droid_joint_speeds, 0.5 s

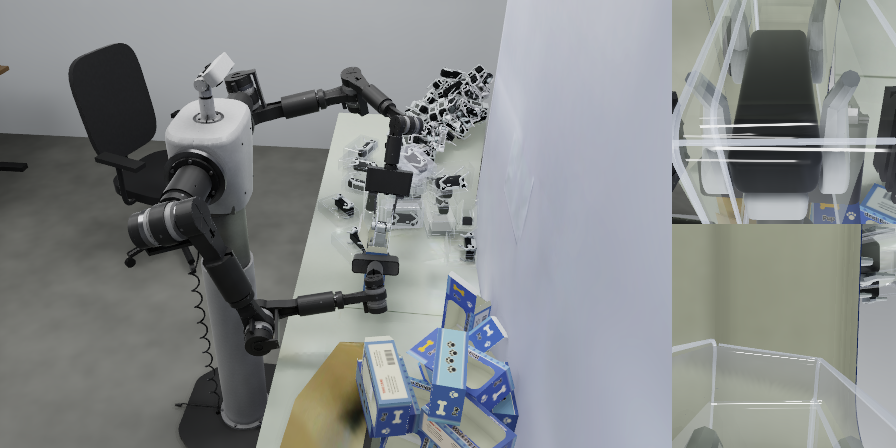R joints -70 92 79 -77 68 83 101, 510 16 127, 0 92 -38, -100 0 1, 69. L joints -13 79 17 -67 56 -69 41, 526 63 275, -9 -34 -94, 100 -2 -8, 53. Camera 540 -1559 1329, -9 82 -56, 99 11 0

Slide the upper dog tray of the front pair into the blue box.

[0.00, 0.00, 0.00, 0.00, 0.00, 0.00, 0.00, 0.17, 0.00, -0.02, 0.01, -0.06, 0.04, 0.05, -0.05, 0.82]
